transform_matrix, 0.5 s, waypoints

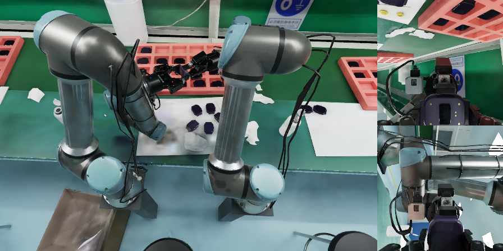R 439 28 219, -56 82 12, 7 -10 99, 46. L 433 35 224, 57 -82 -12, 82 57 1, 61. Camera -185 -14 930, 47 2 -88, 4 -100 0
right matrix: -0.827 0.066 -0.558 0.439 -0.562 -0.098 0.821 0.028 -0.001 0.993 0.118 0.219; gripper: 0.046
left matrix: -0.060 0.822 0.567 0.433 0.102 0.570 -0.815 0.035 -0.993 0.009 -0.118 0.224; gripper: 0.061

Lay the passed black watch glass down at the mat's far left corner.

right matrix: -0.827 0.067 -0.558 0.439 -0.562 -0.097 0.821 0.028 0.001 0.993 0.118 0.219; gripper: 0.061
left gripper: 0.021
